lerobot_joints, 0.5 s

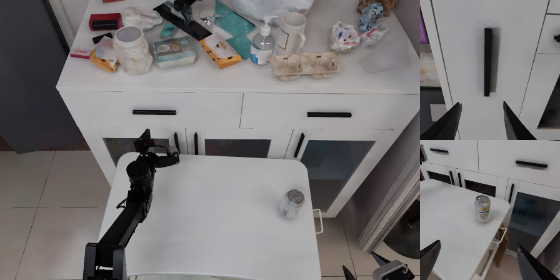R joints -29 36 41 -26 -58 -19, 253 -279 210, 84 48 -26, 49 -87 0, 88. L joints 2 102 73 39 -5 90, 569 346 217, 99 12 -1, 0 -5 -100, 49. Camera -33 71 1076, 58 8 -81, 13 -99 0
{"right_j1.pos": -28.5, "right_j2.pos": 35.7, "right_j3.pos": 40.7, "right_j4.pos": -25.9, "right_j5.pos": -57.8, "right_j6.pos": -19.4, "right_grip.pos": 100, "left_j1.pos": 2.4, "left_j2.pos": 102.1, "left_j3.pos": 72.8, "left_j4.pos": 38.8, "left_j5.pos": -5.1, "left_j6.pos": 89.7, "left_grip.pos": 56}

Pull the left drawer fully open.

{"right_j1.pos": -28.5, "right_j2.pos": 35.7, "right_j3.pos": 40.7, "right_j4.pos": -25.9, "right_j5.pos": -57.8, "right_j6.pos": -19.4, "right_grip.pos": 100, "left_j1.pos": 2.6, "left_j2.pos": 115.3, "left_j3.pos": 94.0, "left_j4.pos": 28.9, "left_j5.pos": -4.9, "left_j6.pos": 91.7, "left_grip.pos": 55}
